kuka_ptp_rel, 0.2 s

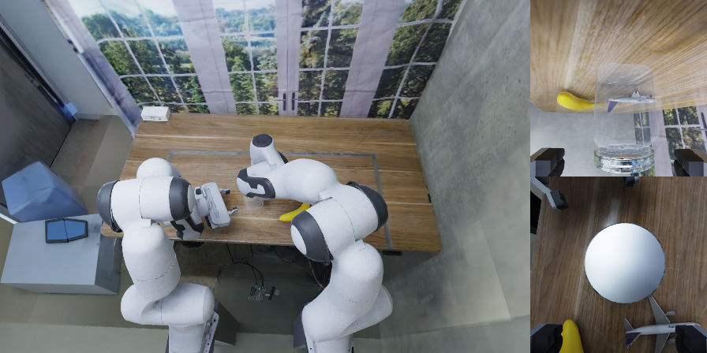R joints 21 14 7 -126 -2 140 -24, 493 5 175, 0 1 -100, 99 13 0, 78. L joints 1 21 7 -147 -106 107 33, 443 143 106, 42 -86 -28, 90 43 2, 78. Camera -116 -43 1235, 52 3 -86, 4 -100 -2

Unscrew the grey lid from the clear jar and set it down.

R: PTP_REL {A1 0.02, A2 0.07, A3 -0.03, A4 0.03, A5 0.02, A6 -0.01, A7 -0.05}
L: PTP_REL {A1 0.06, A2 0.16, A3 -0.08, A4 0.19, A5 0.09, A6 0.10, A7 -0.16}
